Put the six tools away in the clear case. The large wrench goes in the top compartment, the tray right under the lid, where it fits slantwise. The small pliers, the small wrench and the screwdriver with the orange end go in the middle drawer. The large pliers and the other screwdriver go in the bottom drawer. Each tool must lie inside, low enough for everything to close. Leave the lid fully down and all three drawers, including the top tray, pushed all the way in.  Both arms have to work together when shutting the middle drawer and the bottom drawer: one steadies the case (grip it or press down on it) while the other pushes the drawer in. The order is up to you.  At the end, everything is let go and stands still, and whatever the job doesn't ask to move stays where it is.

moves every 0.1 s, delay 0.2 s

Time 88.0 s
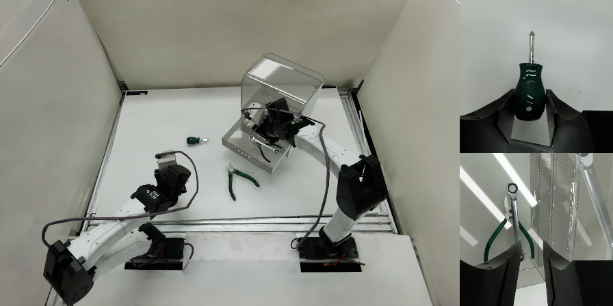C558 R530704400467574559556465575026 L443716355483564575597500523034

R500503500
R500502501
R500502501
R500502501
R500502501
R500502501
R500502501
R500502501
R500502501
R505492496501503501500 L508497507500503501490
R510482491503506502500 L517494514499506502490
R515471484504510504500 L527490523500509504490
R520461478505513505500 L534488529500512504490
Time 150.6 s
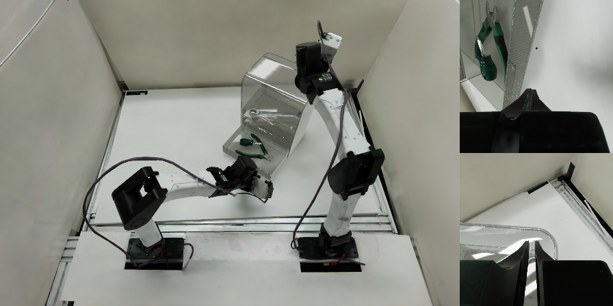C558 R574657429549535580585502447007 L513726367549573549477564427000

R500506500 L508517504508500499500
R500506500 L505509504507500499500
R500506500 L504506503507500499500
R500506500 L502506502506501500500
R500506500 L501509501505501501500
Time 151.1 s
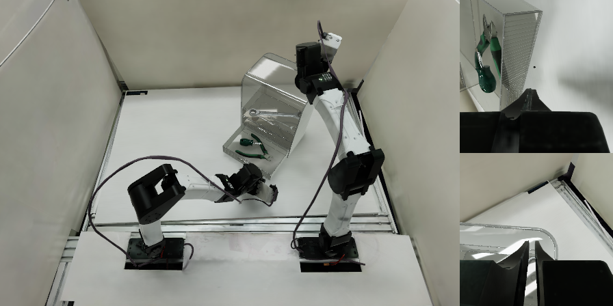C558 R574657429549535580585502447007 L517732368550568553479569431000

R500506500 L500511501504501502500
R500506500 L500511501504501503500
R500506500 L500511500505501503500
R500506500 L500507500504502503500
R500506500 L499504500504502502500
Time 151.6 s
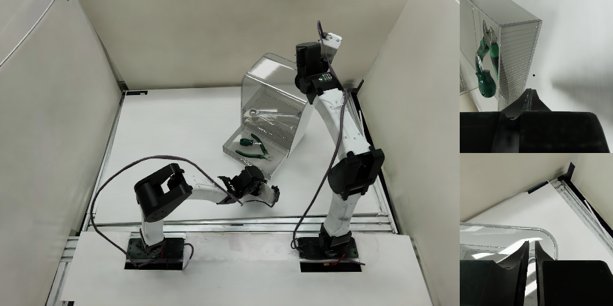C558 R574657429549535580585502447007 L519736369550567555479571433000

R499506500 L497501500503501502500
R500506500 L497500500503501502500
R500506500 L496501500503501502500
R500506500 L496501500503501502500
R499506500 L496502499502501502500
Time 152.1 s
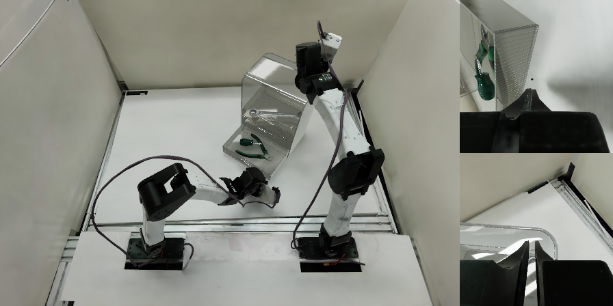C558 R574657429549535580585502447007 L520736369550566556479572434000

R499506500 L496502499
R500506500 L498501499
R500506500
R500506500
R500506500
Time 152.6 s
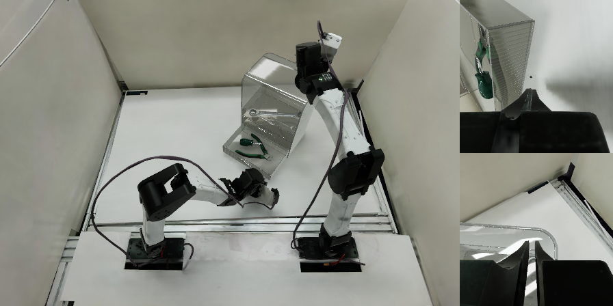C558 R574657429549535580585502447007 L519737369549566556477573435000

R500506500
R500506500
R500511500 L504499505
R500516501 L509499511
R500516501 L513498517
R499516499497499499500 L517498521
R498515497495498499500 L516498524
R498515497494498499500 L514500524
R498515497494498499500 L518502529
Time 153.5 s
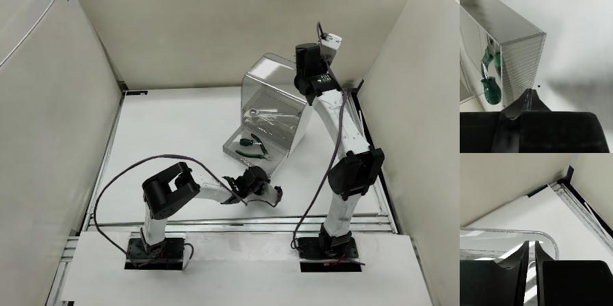C558 R575657430551532580584504445007 L524736374550564558478574437000

R498515497494498499500 L523501534
R498515497494498499500 L527500540
R498515497494498499500 L528499541
R499515497494498499500 L519500530
R498515497494498499500 L519499529
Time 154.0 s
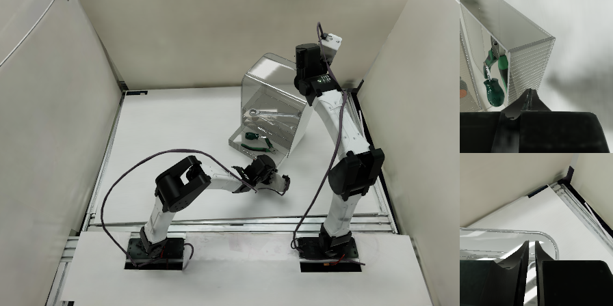C558 R575657430551532580584504445007 L532736385549565558478574436000

R498515497494498499500 L520499531
R498515497494497499500 L521500531
R499515497494498499500 L519500529499502500500
R499515497494498499500 L513500522
R497515496494497499500 L511500518
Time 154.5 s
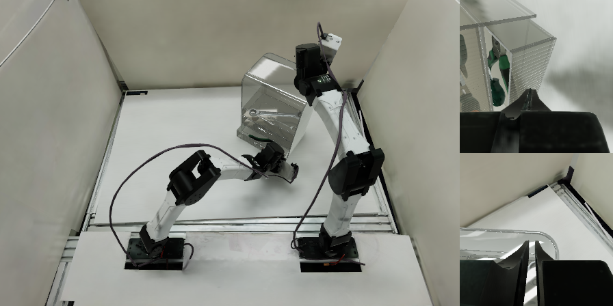C558 R575657430551532580584504445007 L540736396549564559478574437000

R497515496494497499500 L511500518
R498515497494497499500 L510500518
R498515497494498499500 L510500518
R498515497493498499500 L510500518
R497515496493497499500 L507500513
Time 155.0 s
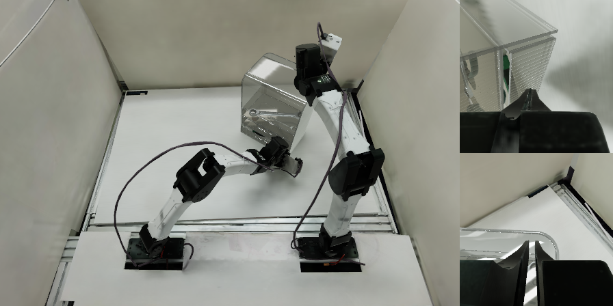C558 R575657430551532580584504445007 L544736402549565559477574437000

R498515496493497499500 L503500509
R498515497493497499500 L503497509499501497500
R497515496493497499500 L503497509499501497500
R497515496493497499500 L503496509499501497500
R497515496493497499500 L503497509499501497500
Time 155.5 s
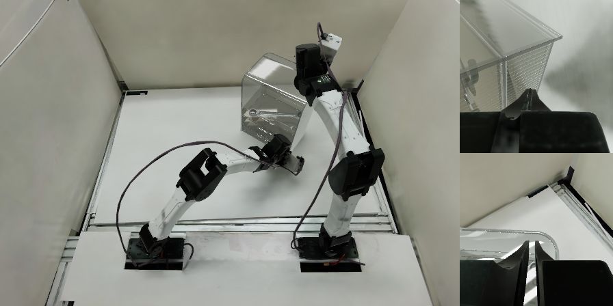C558 R575657430551532580584504445007 L545737403548567557475573436000

R497515496493497499500 L497493501500500497514
R497515496493497499500 L492489493501500497507
R497504496493497499500 L482479480502499497519
R498493496493497499500 L475463469503499496511
R498476496495497499532 L475441465503499496539
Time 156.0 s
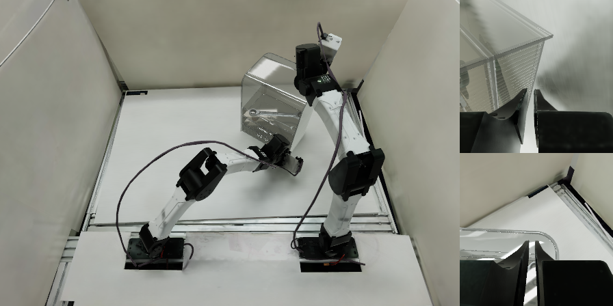C558 R575657430551532580584504445007 L543741401547569555474570434008

R498458495500497500532 L479431464503499495529
R499450494504498501540 L487438471502499495533
R501445493509499501523 L486457471500499499514
R503447494512500501517 L486482477498498502509
R504451494513501501505 L485500481496497504500
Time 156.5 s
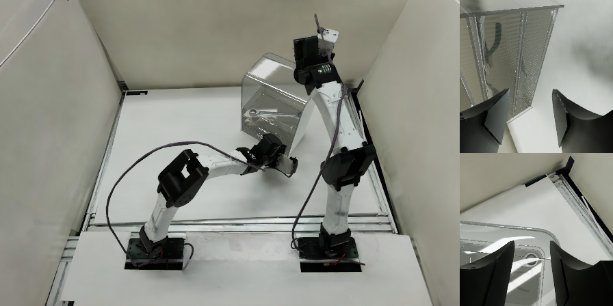C558 R573655431548542577586495449055 L537719394553562557478576438059

R504455497514501502500 L486506484496497505500
R503456499515501502500 L488503486497497504500
R502457500516501502500 L490500487498497503500
R502454501517501502500 L490499487498498503500
R502454501517501502500 L492498489498498502500
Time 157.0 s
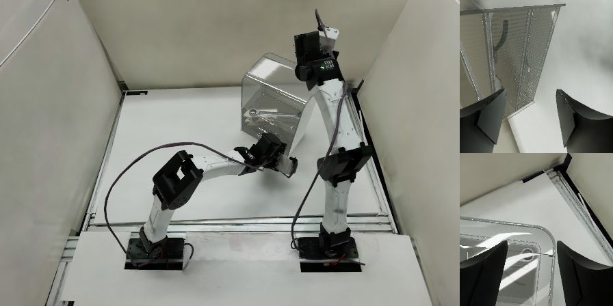C558 R573654429548544575586493449059 L535720392552564557477574437059

R503456501517502502500 L495493493
R503463501515502502500 L497492498
R503472500511502502500 L499496500
R503482501508502501500
R501493502504501500500 L500504500
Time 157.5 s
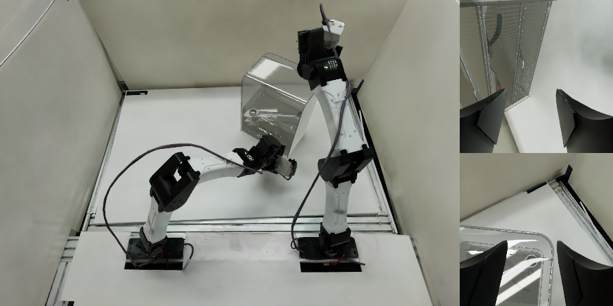C558 R574644429548535580585501448059 L533718389550565557478573435059

R499501503 L500504500
R499507502 L500504500
R499509502497500500500 L501504500
R499509501497499500500 L501503501
R499507500 L501503501
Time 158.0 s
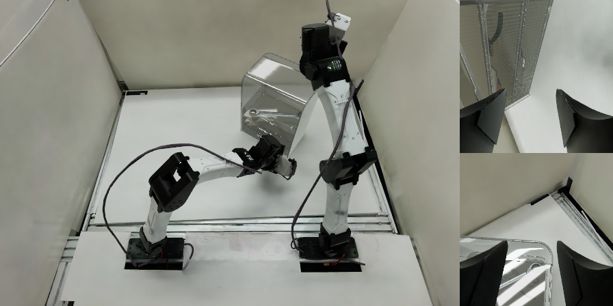C558 R574641429549531581585504447059 L533718389550566557477573435059

R499507500 L501502501
R498505500 L501503501
L501502501
L501502501
L501502501
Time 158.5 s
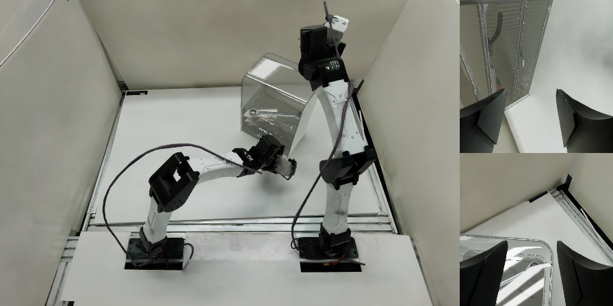C558 R574643429549533581585502447059 L533718389550566557477573435059

L501502500
L501502500
L501502500
L501502500
L501502500
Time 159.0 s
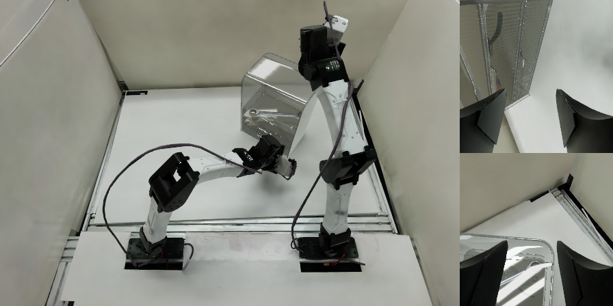C558 R574643430548533581585502448059 L533718389550566557477573435059

R501498499 L501502500
R501498499 L501502501
R501497500
R500497500
R500497500
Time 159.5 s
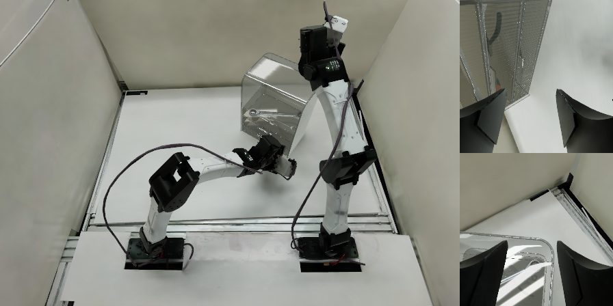C558 R574644429548534581585502448059 L533719389549566556477572435059

L501498501
L501497501
L501497500
L501498500
R500502501 L501498500
R500503501
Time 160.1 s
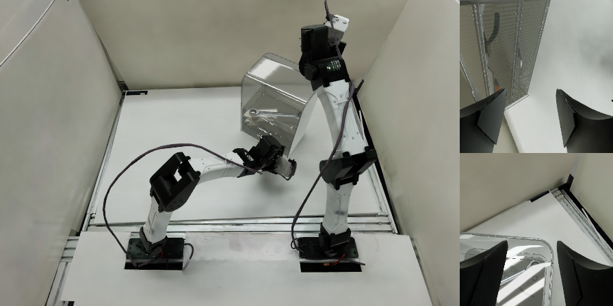C558 R574642429548533581585503448059 L533719389549566557477573435059

R500503501
R499503501
R500503501
R500503501
R500503501
R499502501
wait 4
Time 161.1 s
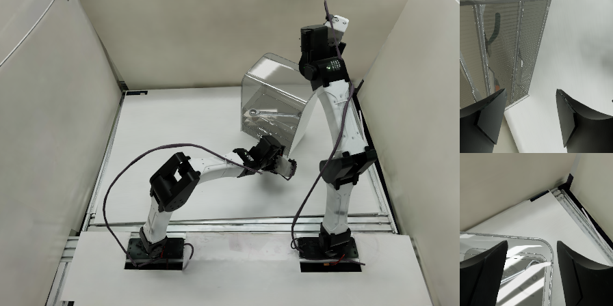C558 R574643429548533581585503448059 L533719389549566557477573435059

hold
hold
hold
hold
hold
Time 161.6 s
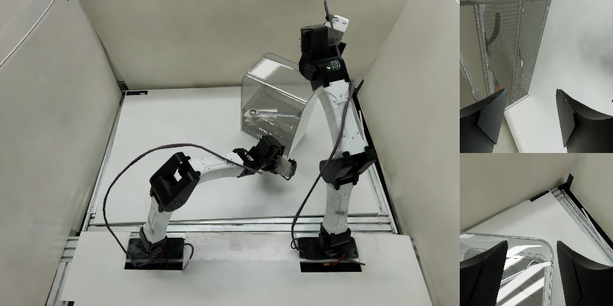C558 R574643429548533581585503448059 L533719389549566557477573435059

done
